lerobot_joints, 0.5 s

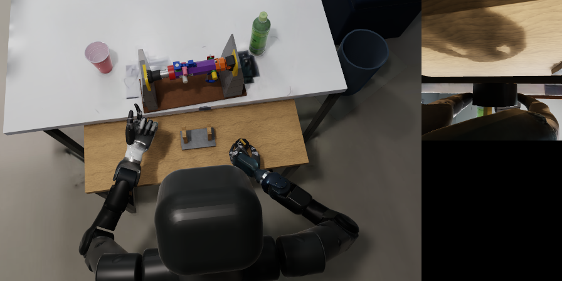R joints -10 -37 43 -13 -135 -1 1, 389 -155 5, 83 -17 -53, 19 98 -2, 50, tips -20 89 158, -25 158 173, -25 101 110, -42 106 103, -57 111 98. L joints -16 27 -22 -14 -102 -5 9, 471 190 244, 51 -3 86, 82 -29 -49, 26, tips 7 94 164, 4 135 179, 26 102 112, 42 102 104, 58 110 101. Camera 7 -12 1219, 32 -2 -95, -11 -99 -1
{"right_j1.pos": -10.4, "right_j2.pos": -37.4, "right_j3.pos": 43.4, "right_j4.pos": -12.5, "right_j5.pos": -135.2, "right_j6.pos": -1.3, "right_j7.pos": 0.7, "right_grip.pos": 66, "right_thumb_x.pos": -19.8, "right_thumb_y.pos": 89.2, "right_thumb_z.pos": 158.4, "right_index_x.pos": -24.8, "right_index_y.pos": 157.9, "right_index_z.pos": 172.7, "right_middle_x.pos": -24.8, "right_middle_y.pos": 100.7, "right_middle_z.pos": 109.6, "right_ring_x.pos": -41.7, "right_ring_y.pos": 105.6, "right_ring_z.pos": 103.0, "right_little_x.pos": -57.1, "right_little_y.pos": 111.3, "right_little_z.pos": 97.9, "left_j1.pos": -16.3, "left_j2.pos": 26.6, "left_j3.pos": -21.7, "left_j4.pos": -14.3, "left_j5.pos": -102.1, "left_j6.pos": -5.2, "left_j7.pos": 9.4, "left_grip.pos": 34, "left_thumb_x.pos": 6.5, "left_thumb_y.pos": 94.5, "left_thumb_z.pos": 164.2, "left_index_x.pos": 3.6, "left_index_y.pos": 134.8, "left_index_z.pos": 179.5, "left_middle_x.pos": 26.0, "left_middle_y.pos": 101.9, "left_middle_z.pos": 112.2, "left_ring_x.pos": 42.1, "left_ring_y.pos": 102.5, "left_ring_z.pos": 103.6, "left_little_x.pos": 57.8, "left_little_y.pos": 109.6, "left_little_z.pos": 101.0}

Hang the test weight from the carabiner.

{"right_j1.pos": -25.8, "right_j2.pos": -28.4, "right_j3.pos": 40.0, "right_j4.pos": -14.0, "right_j5.pos": -127.2, "right_j6.pos": -12.9, "right_j7.pos": 20.3, "right_grip.pos": 1, "right_thumb_x.pos": -19.8, "right_thumb_y.pos": 88.5, "right_thumb_z.pos": 158.5, "right_index_x.pos": -24.8, "right_index_y.pos": 157.9, "right_index_z.pos": 172.7, "right_middle_x.pos": -24.8, "right_middle_y.pos": 100.7, "right_middle_z.pos": 109.6, "right_ring_x.pos": -41.7, "right_ring_y.pos": 105.6, "right_ring_z.pos": 103.0, "right_little_x.pos": -57.2, "right_little_y.pos": 111.3, "right_little_z.pos": 97.9, "left_j1.pos": -16.3, "left_j2.pos": 26.6, "left_j3.pos": -21.7, "left_j4.pos": -14.3, "left_j5.pos": -102.1, "left_j6.pos": -5.2, "left_j7.pos": 9.4, "left_grip.pos": 42, "left_thumb_x.pos": 6.5, "left_thumb_y.pos": 95.0, "left_thumb_z.pos": 164.0, "left_index_x.pos": 3.6, "left_index_y.pos": 134.5, "left_index_z.pos": 179.4, "left_middle_x.pos": 25.9, "left_middle_y.pos": 101.9, "left_middle_z.pos": 112.1, "left_ring_x.pos": 42.1, "left_ring_y.pos": 102.5, "left_ring_z.pos": 103.6, "left_little_x.pos": 57.8, "left_little_y.pos": 109.6, "left_little_z.pos": 101.0}
